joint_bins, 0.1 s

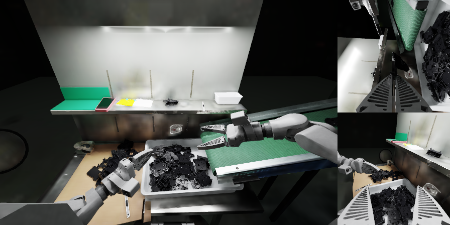R joints -84 -59 -6 -104 36 -13 59, 260 -137 335, 33 85 -42, 94 -33 8, 119. L joints 89 61 45 -99 46 -4 38, 253 110 247, 78 -63 2, -2 -6 -100, 4. Base. Camera -233 23 759, 86 -1 -51, 0 -100 0

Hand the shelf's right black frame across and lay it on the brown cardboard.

128 128 128 128 128 128 128 254 137 130 127 123 126 139 130 1 128 128 128
